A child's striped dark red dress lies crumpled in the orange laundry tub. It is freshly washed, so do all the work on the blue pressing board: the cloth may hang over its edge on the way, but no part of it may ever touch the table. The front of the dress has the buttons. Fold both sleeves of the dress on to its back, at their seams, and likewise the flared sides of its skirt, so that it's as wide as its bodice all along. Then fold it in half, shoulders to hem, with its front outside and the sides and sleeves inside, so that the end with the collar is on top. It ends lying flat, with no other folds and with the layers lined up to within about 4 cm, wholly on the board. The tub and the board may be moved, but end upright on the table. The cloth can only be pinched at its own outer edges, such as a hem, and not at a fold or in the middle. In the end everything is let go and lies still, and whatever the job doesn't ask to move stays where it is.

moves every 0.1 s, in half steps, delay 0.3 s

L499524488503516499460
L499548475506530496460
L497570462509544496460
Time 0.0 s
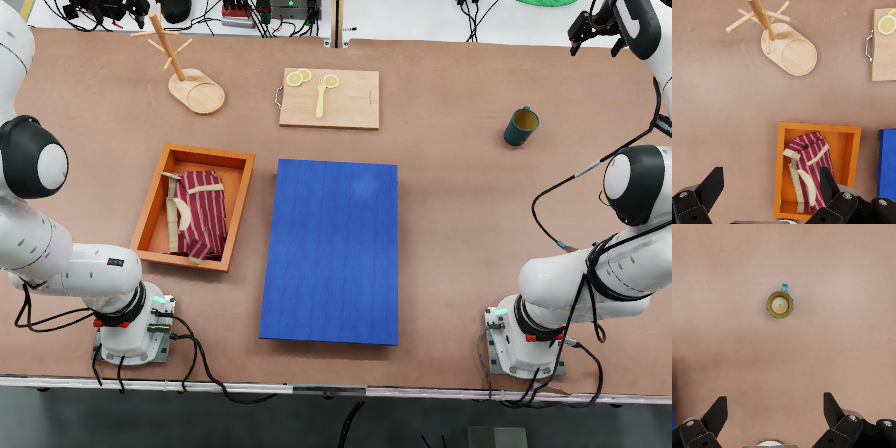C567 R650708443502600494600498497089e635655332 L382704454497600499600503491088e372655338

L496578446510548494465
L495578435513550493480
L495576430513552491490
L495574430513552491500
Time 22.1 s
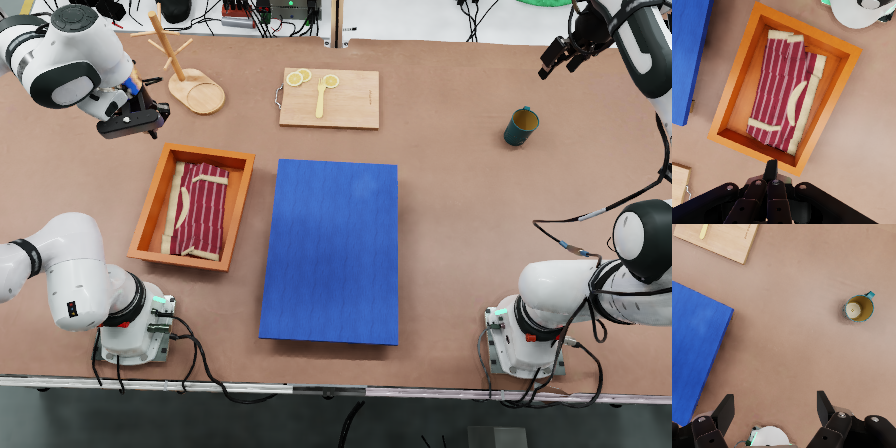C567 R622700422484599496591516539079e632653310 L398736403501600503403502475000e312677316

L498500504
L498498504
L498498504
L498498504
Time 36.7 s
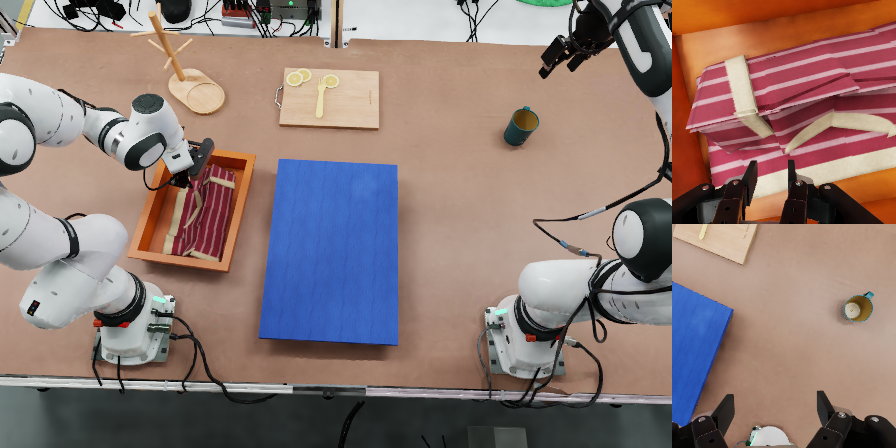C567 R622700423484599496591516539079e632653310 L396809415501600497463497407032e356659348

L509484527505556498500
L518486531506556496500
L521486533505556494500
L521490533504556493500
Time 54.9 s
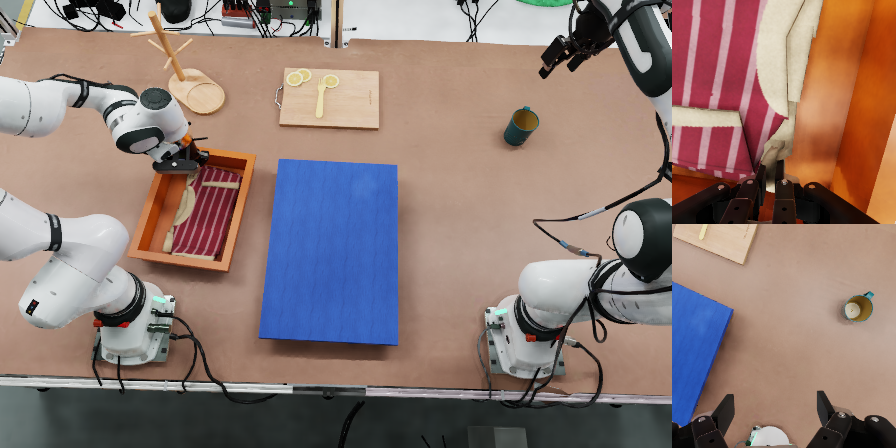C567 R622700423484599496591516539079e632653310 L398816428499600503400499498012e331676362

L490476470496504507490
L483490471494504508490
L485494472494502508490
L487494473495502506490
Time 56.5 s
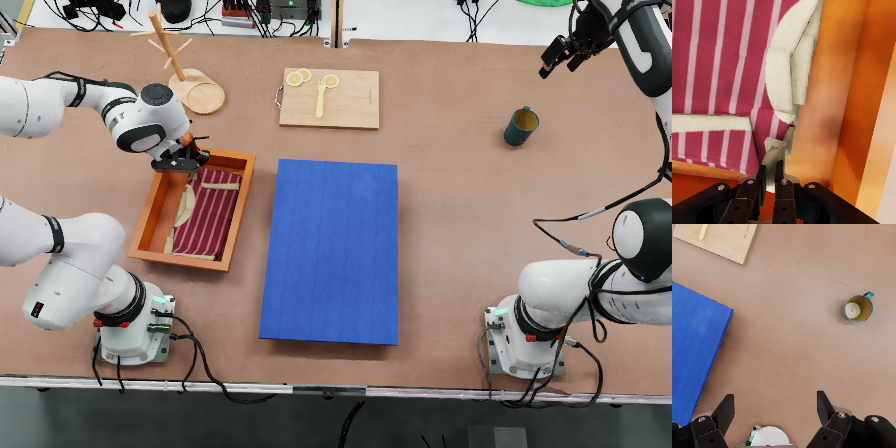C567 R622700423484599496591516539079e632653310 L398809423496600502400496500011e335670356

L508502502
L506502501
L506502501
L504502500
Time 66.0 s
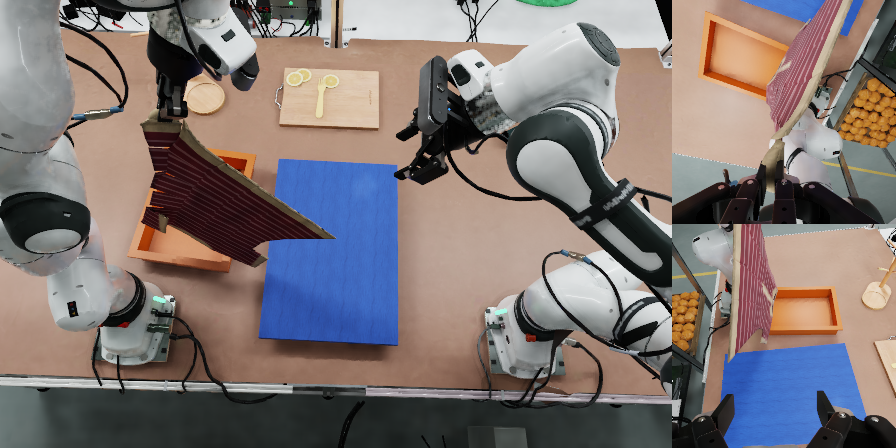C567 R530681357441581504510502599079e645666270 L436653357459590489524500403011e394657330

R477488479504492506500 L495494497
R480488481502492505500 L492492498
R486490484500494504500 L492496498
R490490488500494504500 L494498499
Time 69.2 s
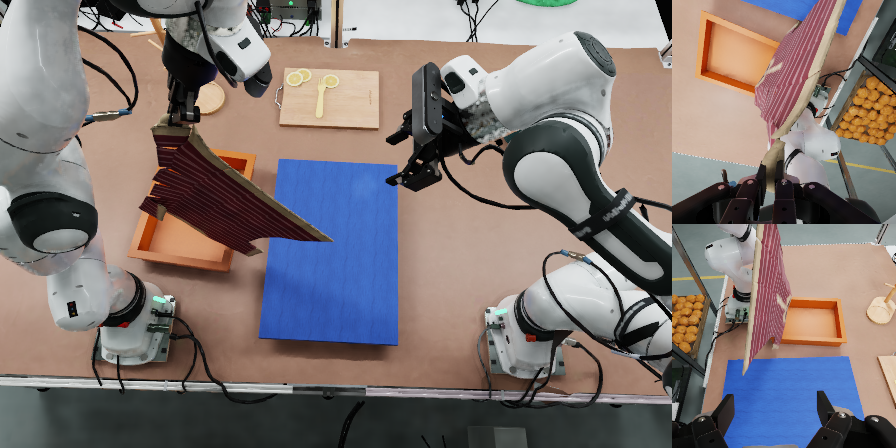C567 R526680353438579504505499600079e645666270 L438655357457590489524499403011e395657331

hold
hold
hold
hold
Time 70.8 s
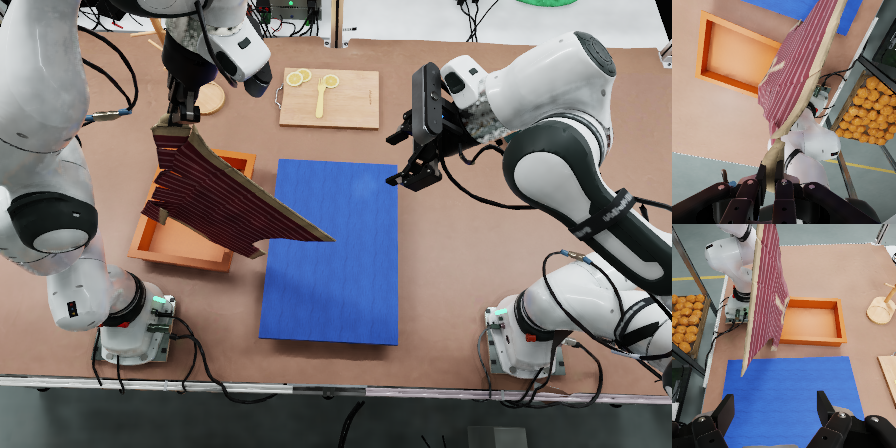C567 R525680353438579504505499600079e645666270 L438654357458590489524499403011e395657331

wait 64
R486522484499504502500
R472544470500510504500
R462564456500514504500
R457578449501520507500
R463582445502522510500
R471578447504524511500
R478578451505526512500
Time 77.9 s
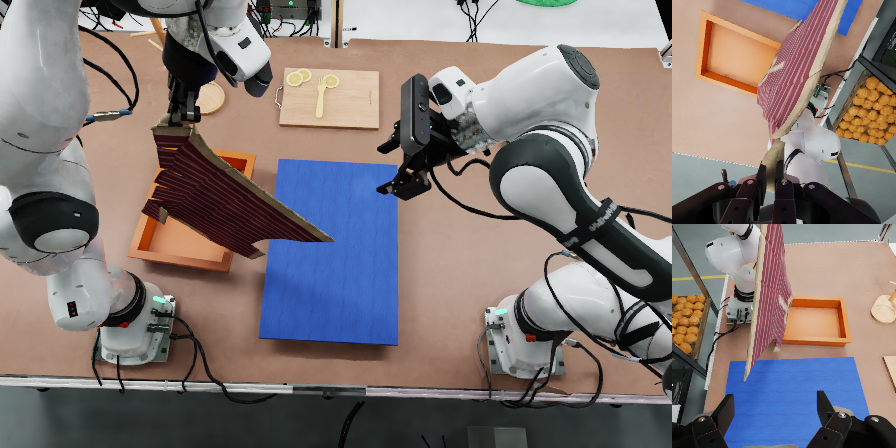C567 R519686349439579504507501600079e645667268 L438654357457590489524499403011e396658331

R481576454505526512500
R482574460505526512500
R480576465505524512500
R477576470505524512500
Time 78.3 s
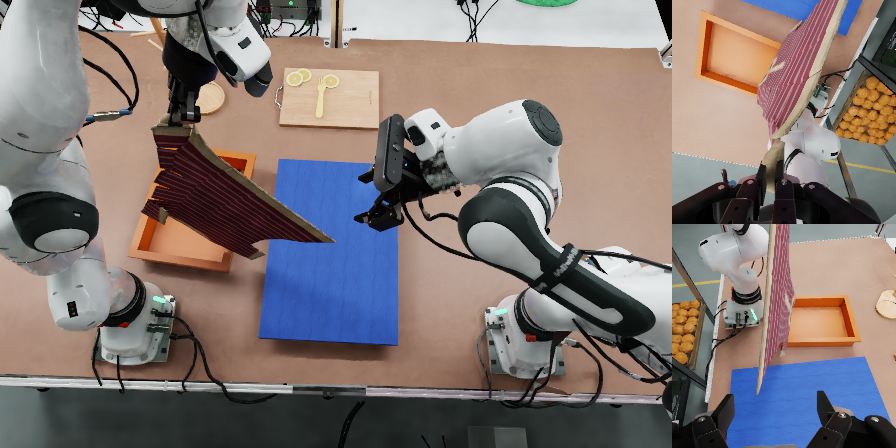C567 R511698339437577509515501599079e646672263 L438654357457590489524499403011e396658331

R488560485504520511500
R488554494504520509500
R487550503503518508500
R494536508503516508500
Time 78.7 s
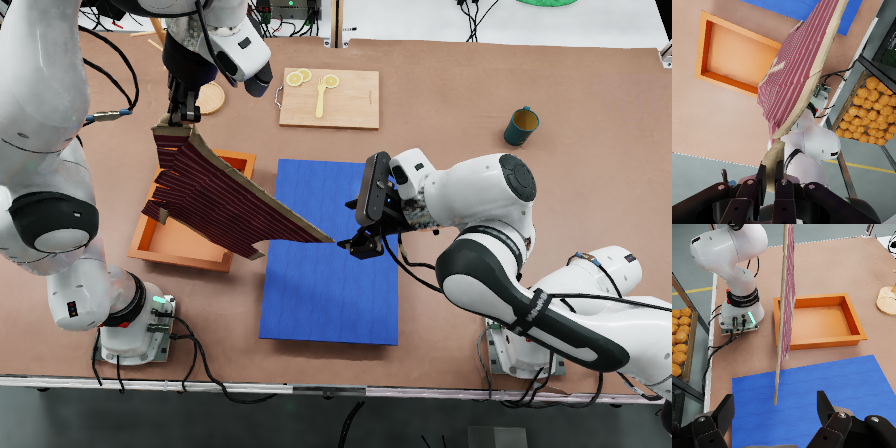C567 R505709332436575514521500598079e646675259 L438654357457590489524499403011e396658331

R489536517504514506500
R487534525504512506500
R487530529502510505500
R486530531500510504500
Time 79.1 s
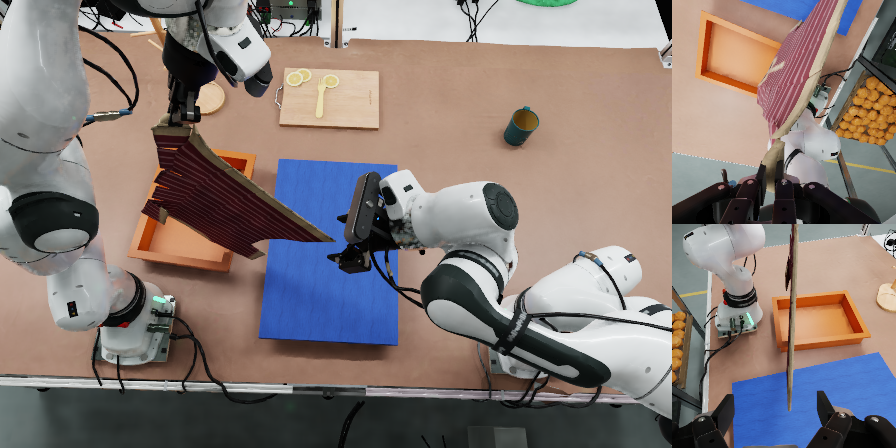C567 R502715330435574516524500597079e645676258 L438654357457590489524499403011e396658331

R486528531500508504500
R486524531500508504500
R487522529501506503500
R488520528503506504500
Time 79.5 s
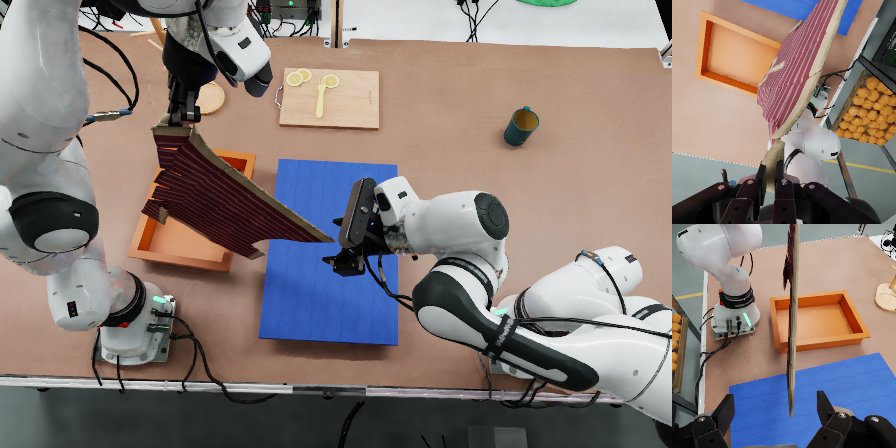C567 R499718331435574517526500597079e643676258 L438654357457590489524499403011e396658331

R486518527503506504500
R485518526503504504500
R488514523503504504500
R491508522
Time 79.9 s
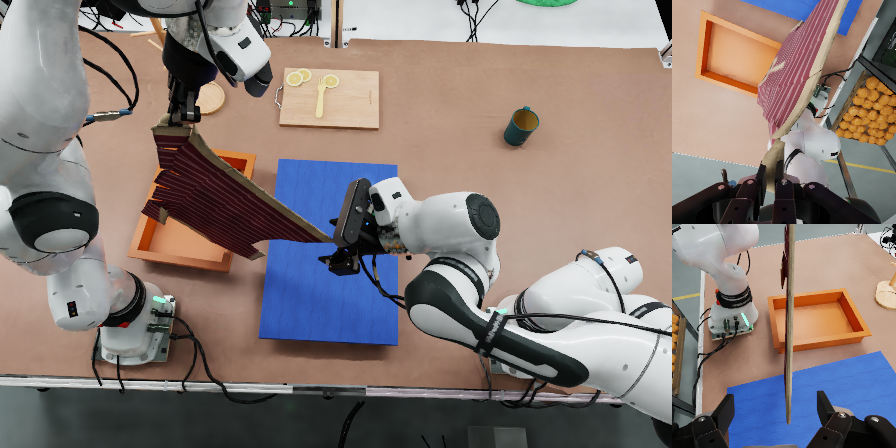C567 R498721332435574518527500596079e641674259 L438654357457590489524499403011e396658331

R494502521502504505500
R495500522502504505460
R495500522503504504460
R499502520501504503460
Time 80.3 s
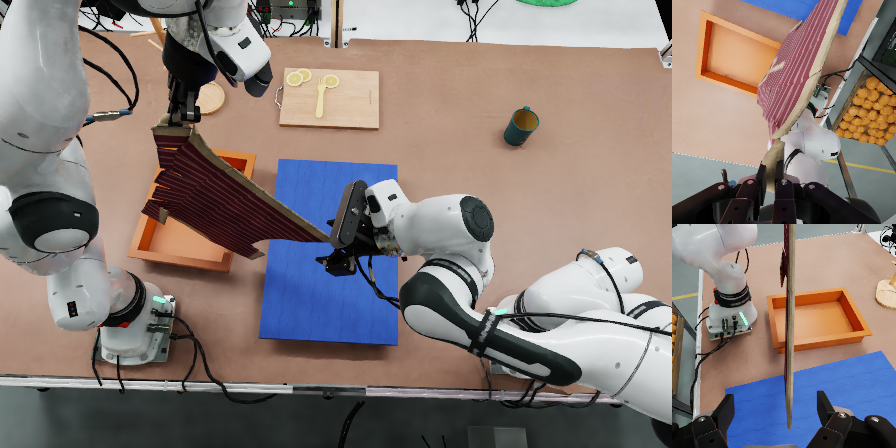C567 R497722332435574518527500596079e640674259 L438654357457590489524499403011e396658331

R500504513502502501460
R501502507502500501460
R502502501500500500464
R501500498500500500481
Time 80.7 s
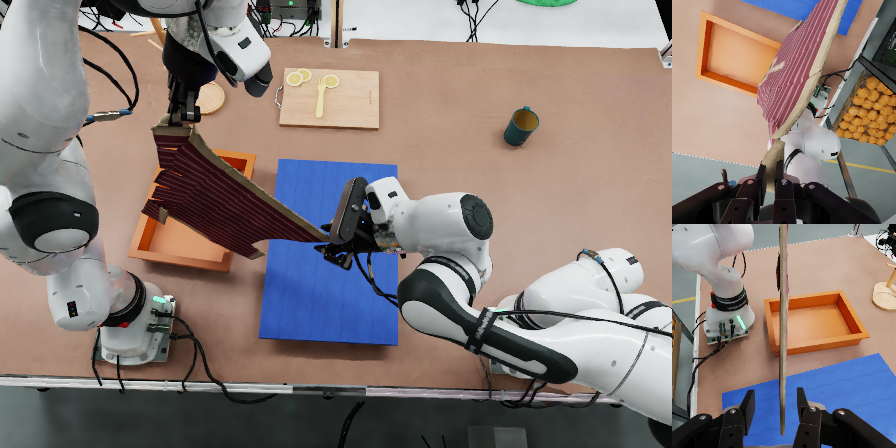C567 R496722335434573519528500596028e639674259 L438654357457590489524499403011e396658331

R502500496500500500488
R502500496500500500488
R502500496500500500488
R503500499
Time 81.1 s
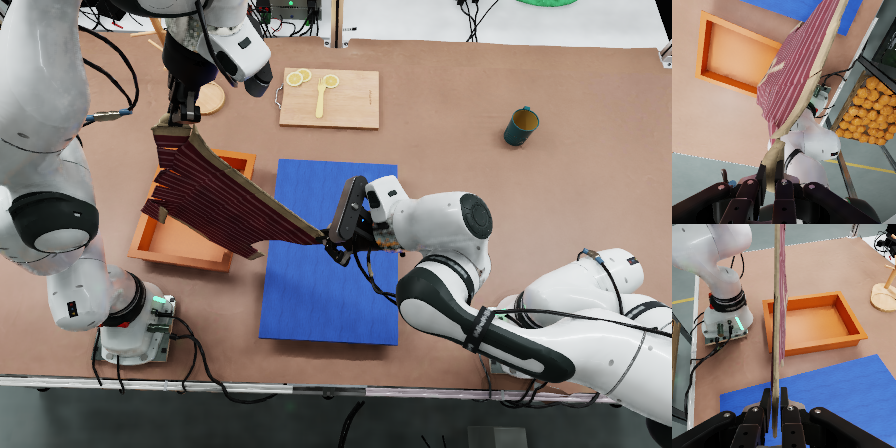C567 R496722335434573519528500596013e638674259 L438654357457590489524499403011e396658331

R503500499
hold
hold
hold
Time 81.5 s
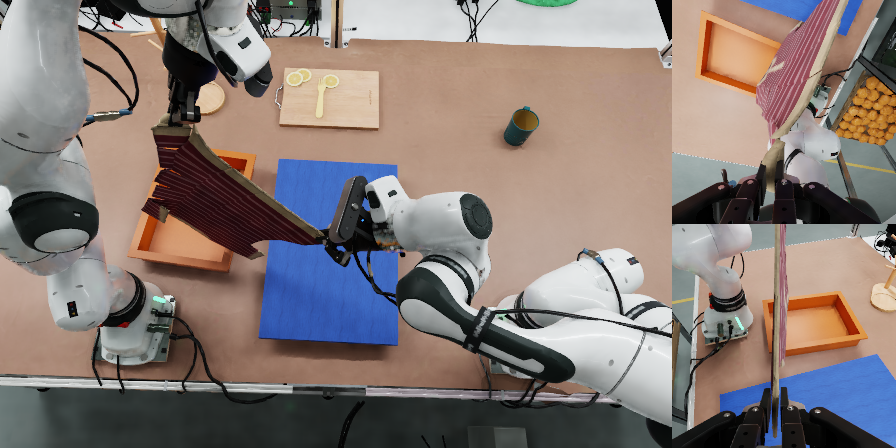C567 R496722335434573519528500596012e639674259 L438654357457590489524499403011e395657330

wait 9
R518480482499498493490 L507504477500502496490
R533462465497496485490 L516510452500504491490
R548444450497494476490 L525514430498508486490
R540444457499498479490 L520514434499506488490
R543440455501500480490 L517516428499504488490
R550442456503500477490 L518518424500504487490
R557440450501500471490 L524522418499504484490
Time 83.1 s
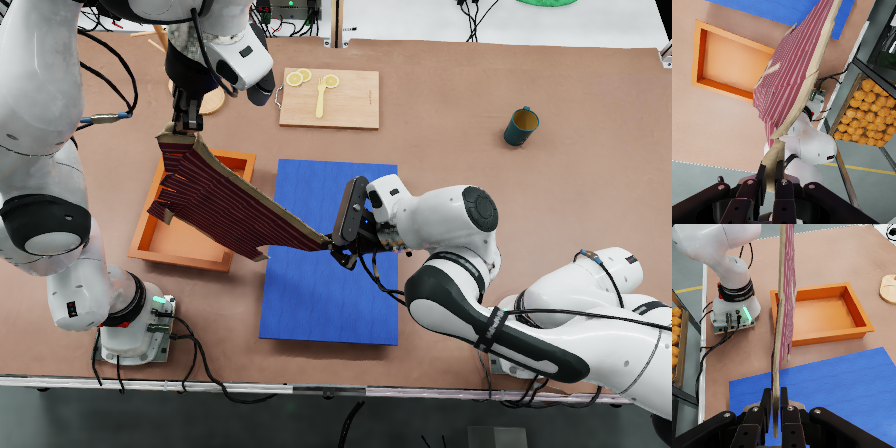C567 R501716329439578513523501597012e642675259 L441655350461592490520497402011e391656328

R546448463502500479490 L517520432500504487490
R546444463502500479490 L516520429500504487490
R550446463501500476490 L518522426500504487490
R558440456501500471490 L525524416499504484490
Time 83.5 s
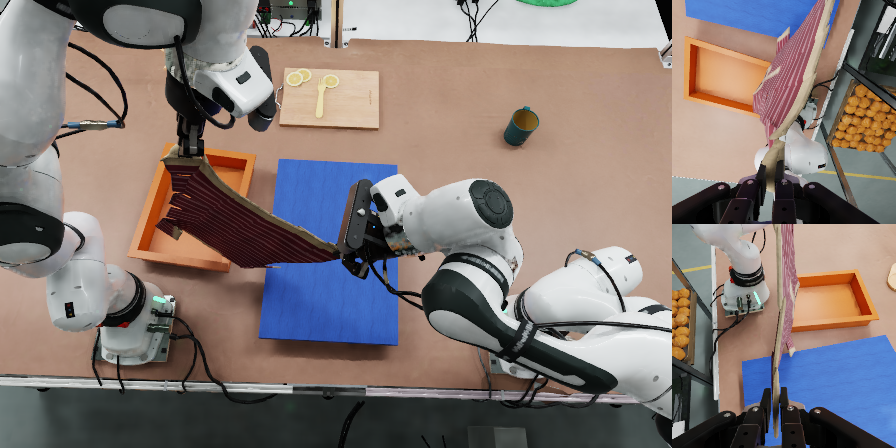C567 R507709321447584510520501598012e645676258 L444657340467594491515496401011e385654325

R545448465500502478490 L519520431499502488490
R545444465500500478490 L518520429500504487490
R549444462499500475490 L520520425498504486490
R553440457499498470490 L525522416497504483490
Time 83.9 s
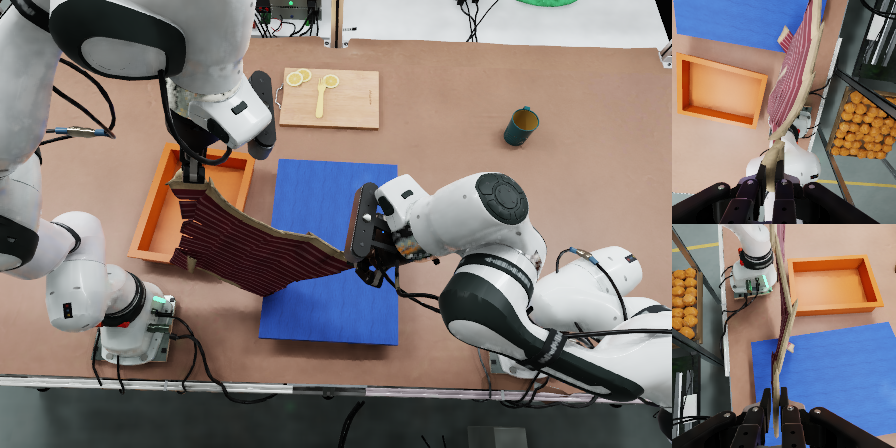C567 R513702315455589508517500599012e645675259 L447659332472596492511495401011e379653322

R539448468498500477490 L517518430498502486490
R535446466497498476490 L517518430498502486490
R538444465496498473490 L519518427498504486490
R545438460493496470490 L525520416497504483490
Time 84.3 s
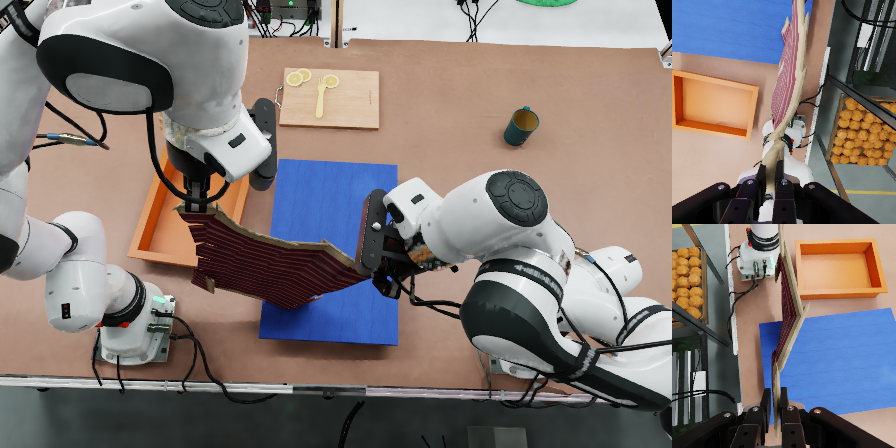C567 R521695308464593506514499599012e646674260 L450661322477597493507494400011e375653320

R533446470495498475490 L517518430498502486490
R534440468495498475490 L518518429498502486490
R540440466495498475490 L518518426498504486490
R544436462494496472490 L522518421497504483490
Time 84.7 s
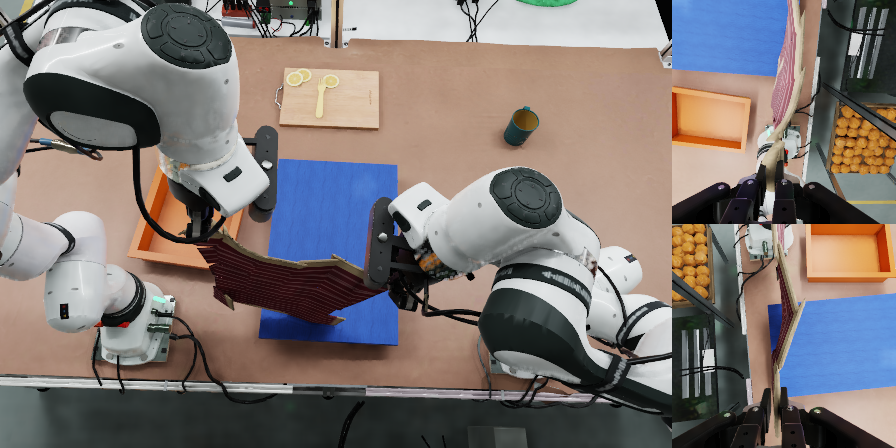C567 R527688301474597503511500599012e644671263 L454663313483598494502494400011e371653318

R536444469496498478490 L517516430498502486490
R531448475497498479490 L514514437497500487490
R526454480497500480490 L512512446496500489490
R523460480498500481490 L512510450496500489490
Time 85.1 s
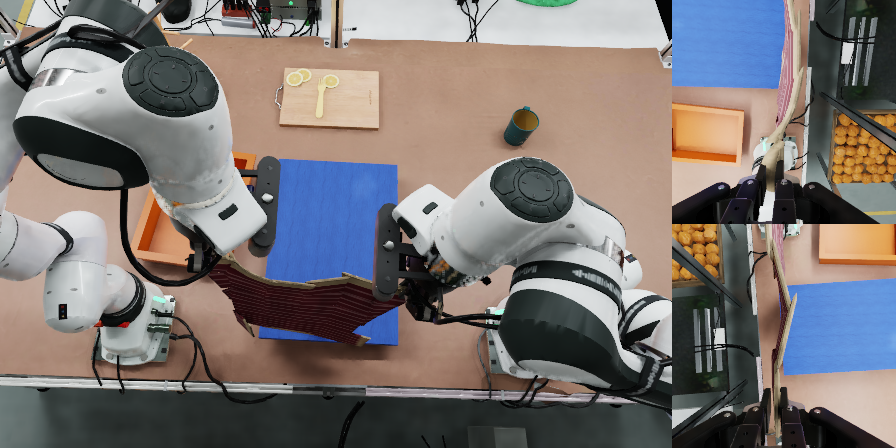C567 R534679294485599498507503600012e642667268 L457665303489599495497495400011e368653316

R519464485500500482490 L512508454496500489490
R517470488501500485490 L510508458497498492490
R513474491501502485490 L507506463497498492490
R512478495502502487490 L506504467496498494490e484502487
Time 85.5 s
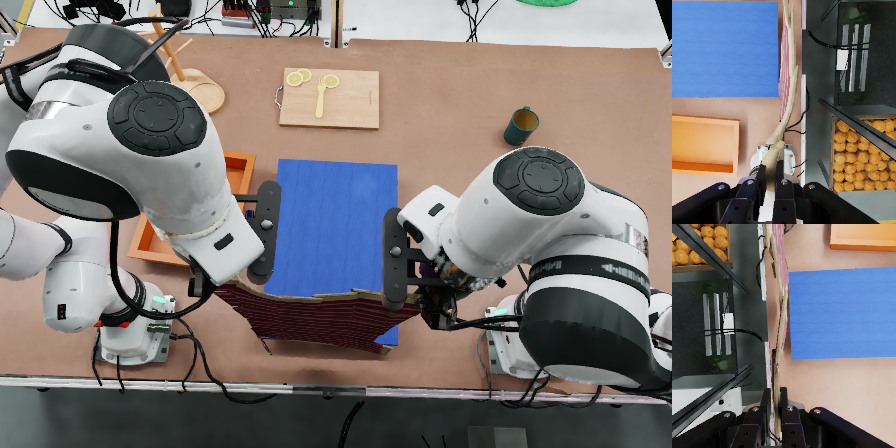C567 R537675290491599495505505600012e640664272 L458666298493600496494495400011e366653316

R511478496502502487490 L506504470496498494490
R513478497501502489490 L506504471496496494490
R513478497501504489490 L506504474496496494490
R508482502503504490490 L506502480496496494490
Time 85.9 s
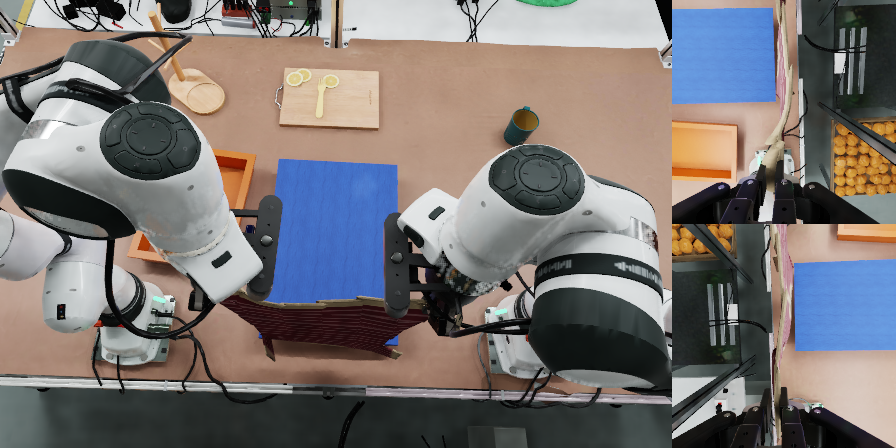C567 R539672288495600494503506600012e638662275 L459667294494600496493496400011e365653315

R505486503504504493490 L504502484496496494490
R504490506504504493490 L504500488496496495490
R503494508505504494490 L501500489496494495490
R504494509505506494490 L503500490496494495490
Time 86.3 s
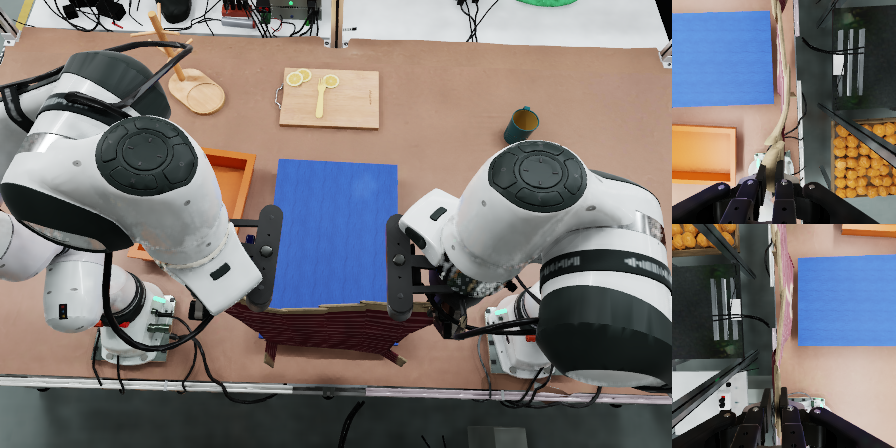C567 R540671287497600493502507600012e637662276 L460667292495600497492496400011e365653314

R503494508505506494490 L503500490496494495490
R501494507503504495490 L500500491496496495490
R499494506 L498500495
R499496506
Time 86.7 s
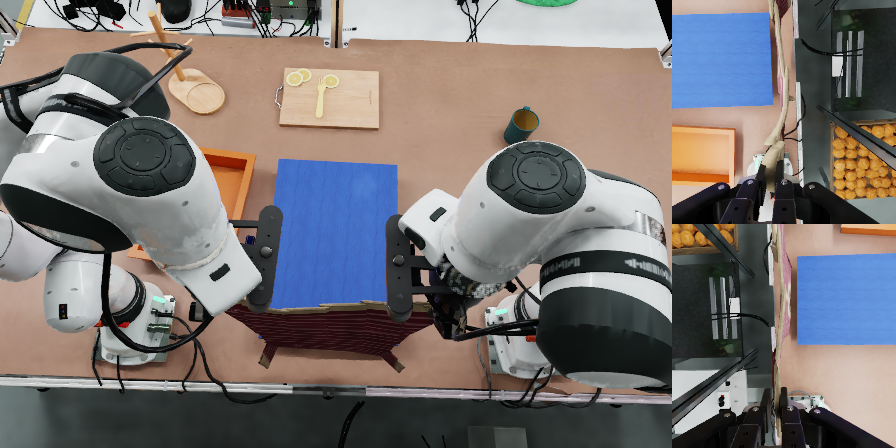C567 R540670287498600495504505600012e636661278 L460667291497600495493495400011e364653314

R500498504
hold
hold
hold
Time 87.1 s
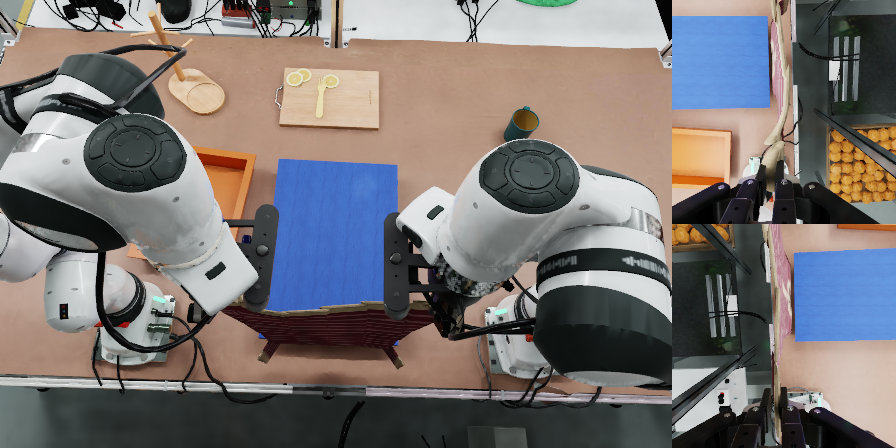C567 R540669288500600494504506600012e635660279 L460667291498600494494494400011e363653314

hold
hold
hold
hold
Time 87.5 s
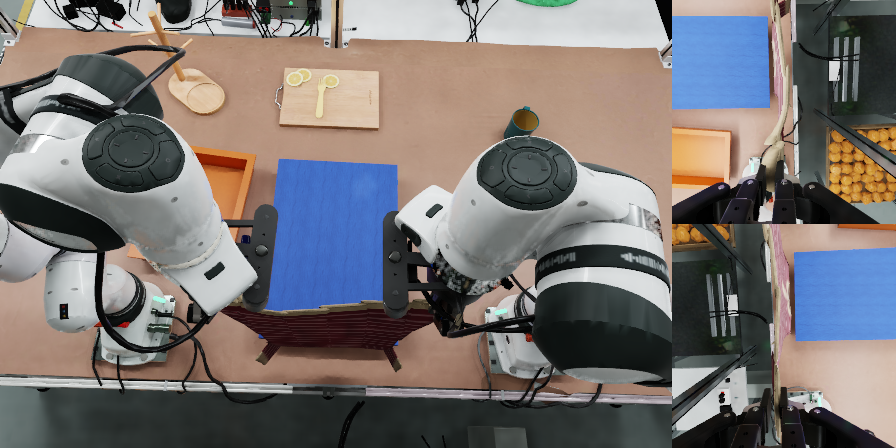C567 R540669288500600494504506600012e635660279 L460667291498600494494494400011e362653313

hold
hold
hold
hold
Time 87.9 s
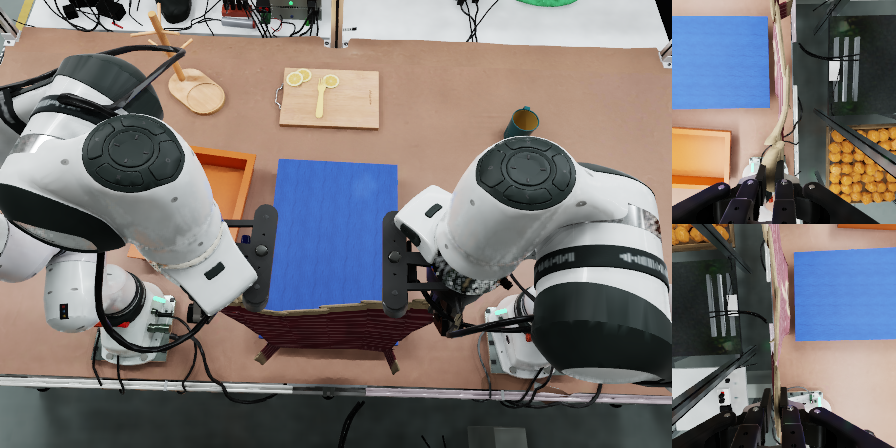C567 R540670288500600494505506600012e635660279 L460667291498600494494494400011e362653313

hold
hold
hold
hold
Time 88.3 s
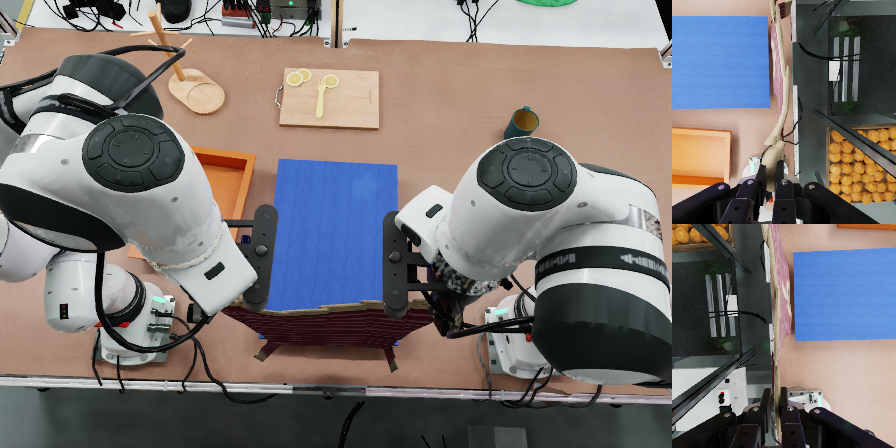C567 R540669288500600495505505600012e635660279 L460667291498600494494494400011e362653313

hold
hold
hold
hold
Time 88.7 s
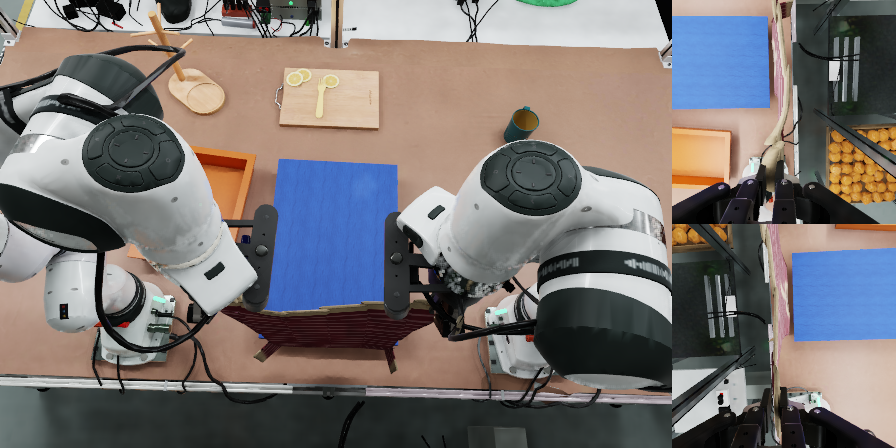C567 R540669288499600495505505600012e635661279 L460667291498600494494494400011e363653313

hold
hold
hold
hold
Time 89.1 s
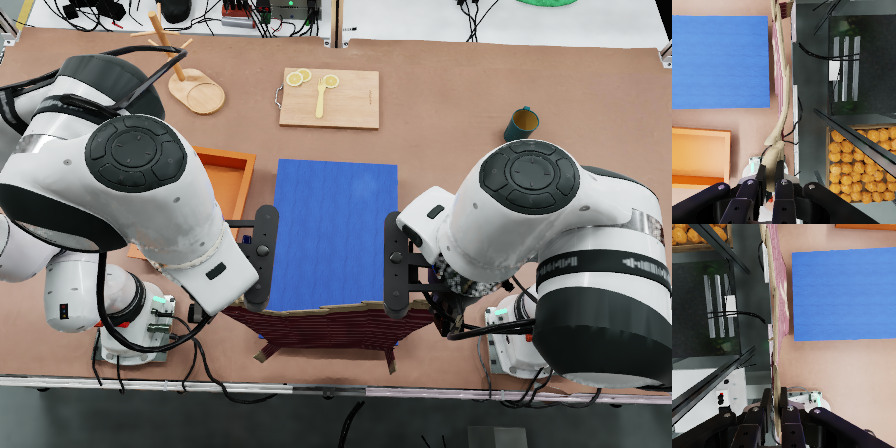C567 R540670288500600495505505600012e635661279 L460668291498600494494494400011e363653313

hold
hold
hold
hold
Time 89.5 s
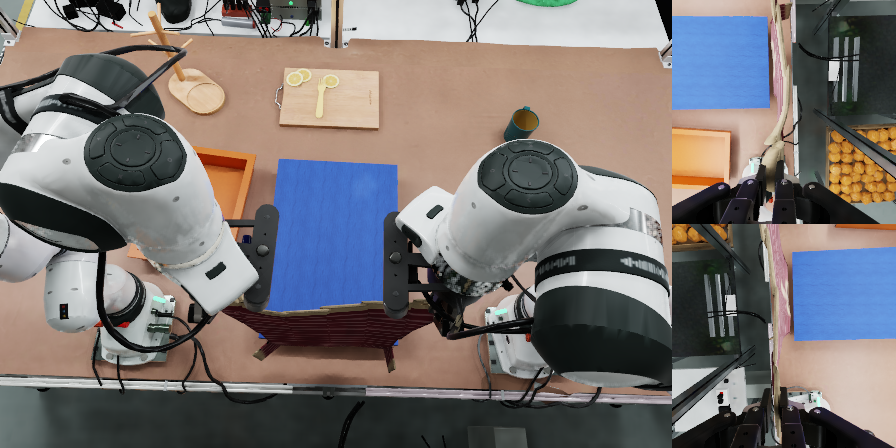C567 R540670288500600495505505600012e635661279 L460667291498600494494494400011e363653314

hold
hold
hold
hold
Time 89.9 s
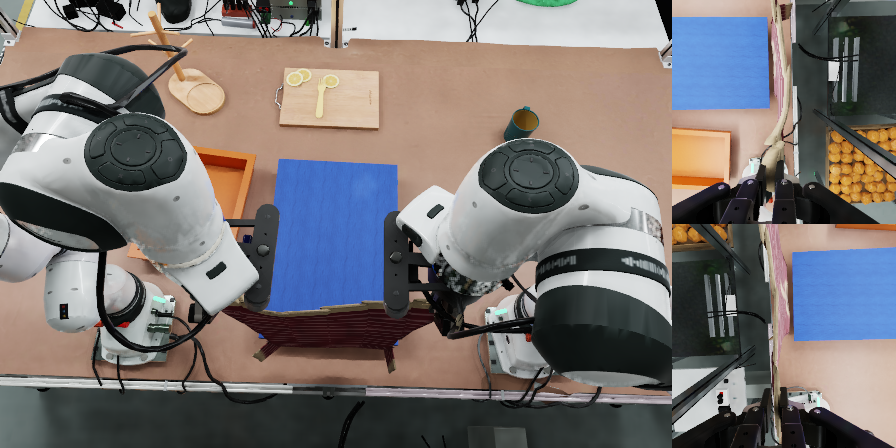C567 R540670288500600495505505600012e635661278 L460667291498600494494494400011e363653314

hold
hold
hold
hold
hold
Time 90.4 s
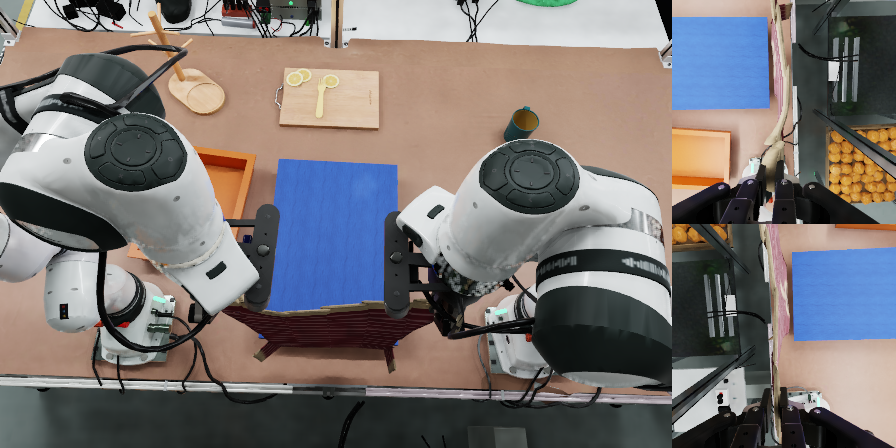C567 R541670288500600495505505600012e635661278 L460667291498600494494494400011e363653314

hold
hold
hold
hold
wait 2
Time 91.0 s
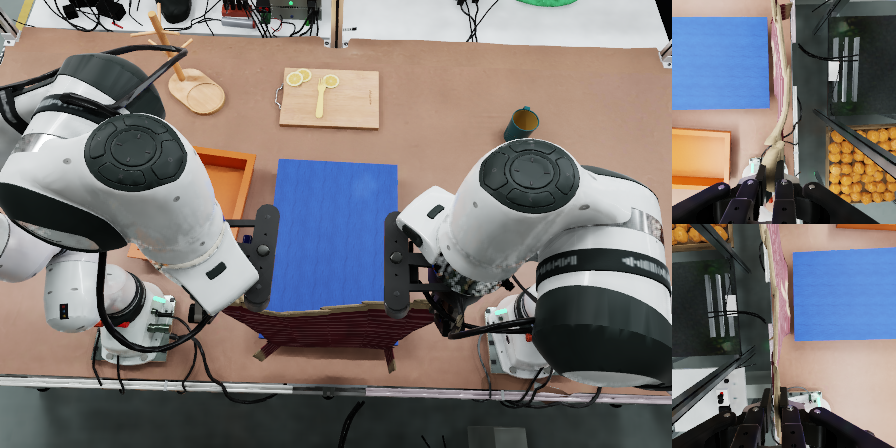C567 R540670288500600495505505600012e635661278 L460667291498600494494494400011e363653314

hold
hold
hold
hold
hold
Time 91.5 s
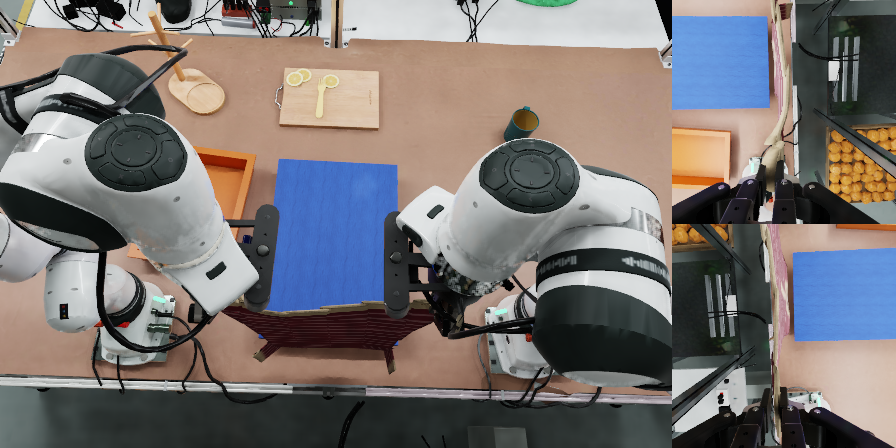C567 R540670288499600495505505600012e635661278 L460667291498600494494494400011e363653314

hold
hold
hold
hold
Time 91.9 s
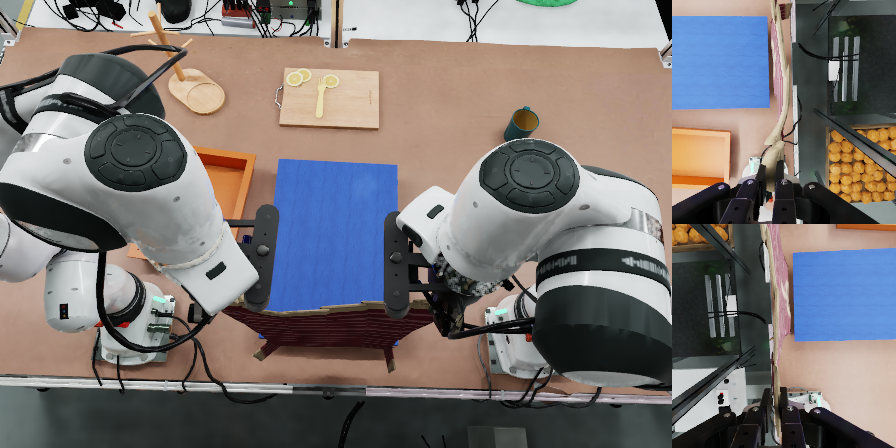C567 R540670288499600495505505600012e635661278 L460667291498600494494494400011e363653314

hold
hold
hold
hold
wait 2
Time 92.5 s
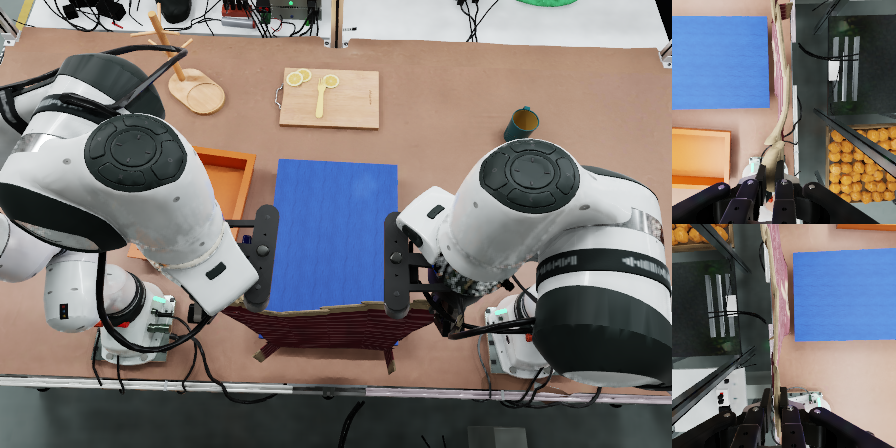C567 R540670288499600495505505600012e635661278 L460667291498600494494494400011e363653314

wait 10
R500522504 L500522504
R502542510 L500544509
R504560513 L499564515
R509570518498500499490 L498576521498500499490
R511568528 L493574535
R510562537 L489568544
R510548550 L488556559496498494490
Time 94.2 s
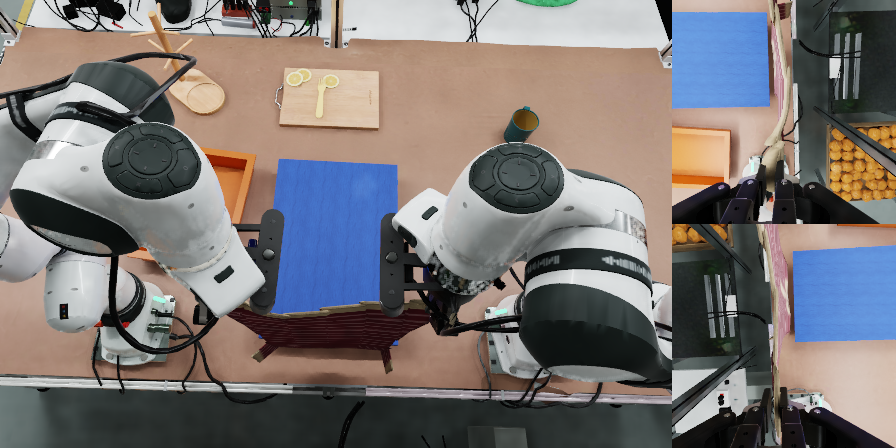C567 R540677290500600493506507600012e638662276 L461674292495600494494494400011e361654314

R509538561 L489546571496498494490
R510528577 L492536586497498492490
R510520590 L496530597499498493490
R511524598 L499532603501498494490
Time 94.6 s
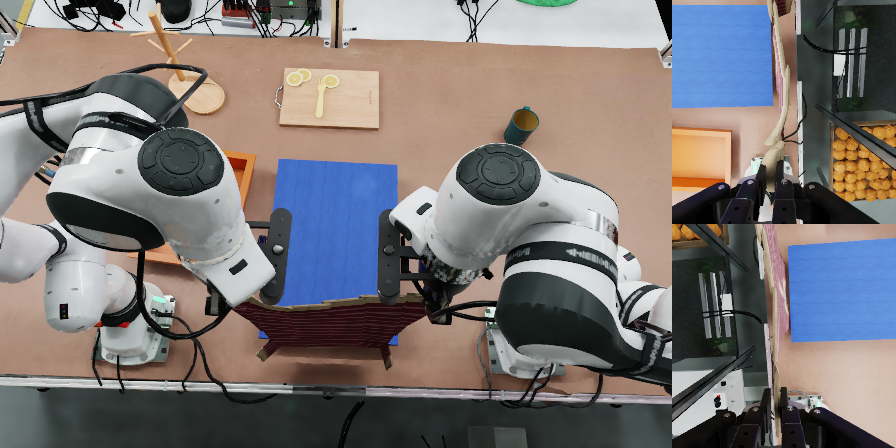C567 R541684297499600492506508599012e641663274 L461681299494600493494492400011e358654314

R509528601505496498490 L499538607504500493490
R507526582505496498490 L499536589505500494490
R507534580506496496490 L497546586507500495490
R506542581505496496490 L497552586507500495490
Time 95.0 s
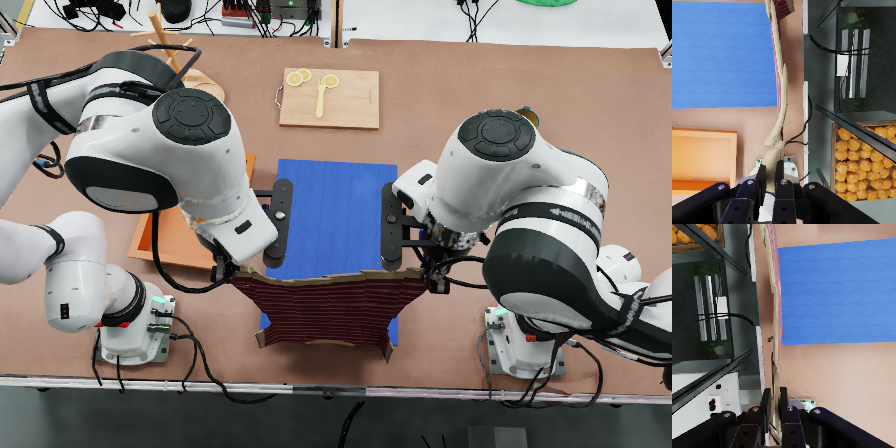C567 R542688310497600491506509599012e642663275 L462684312495599490494489401011e356654315

R505546583505496496490 L496556588508500493490
R506552586503498495490 L493562593505500494490
R505556588503498495490 L490566594503500495490
R505558588501496494490 L490570594e472506488
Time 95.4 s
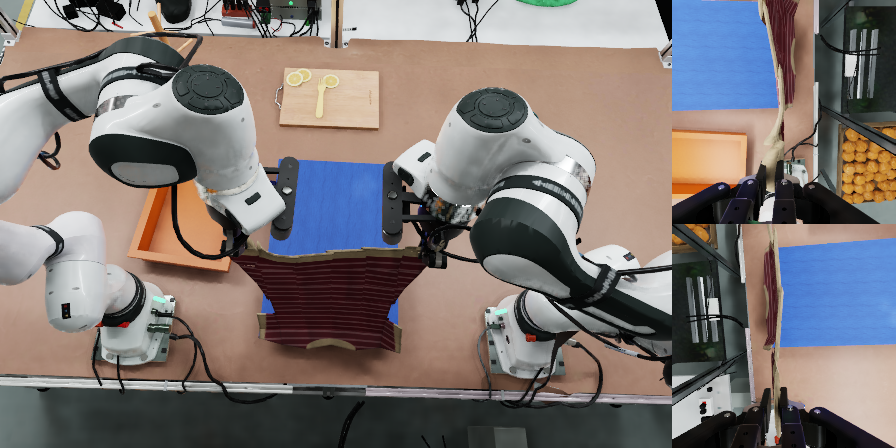C567 R542694320497599491506510599012e642663275 L463690322495599489494489401011e355654316

R502542566501496494490 L488554572503500495490e473506486
R502544566498496495490 L489556571503500495490
R501546568496494494490 L490558569500500496490
R501554577494494495490 L492566577498500495490
